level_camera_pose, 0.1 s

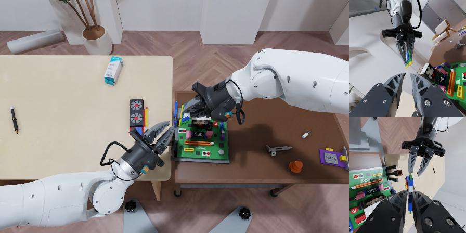R 42 589 373, -68 73 1, -72 -67 19, 9. L -21 622 333, 66 -4 75, 52 75 -42, 18. Camera 814, 0 86 51, 100 0 0
R511647343432573501428433519009 L495656333566496575552575458018

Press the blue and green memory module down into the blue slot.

R516648345436577501424437518000 L500656340566509574547572449019
